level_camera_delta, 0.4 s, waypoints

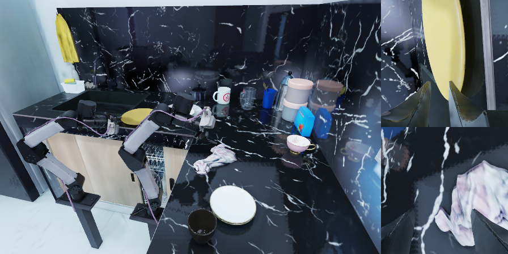R 108 442 704, 94 35 -7, -27 59 -76, 53. L -385 494 953, 76 30 58, -18 95 -26, 16. Camera 549, 0 49 87, 100 0 0

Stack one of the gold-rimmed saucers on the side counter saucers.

R431492653543449519478 L500500500500500500499
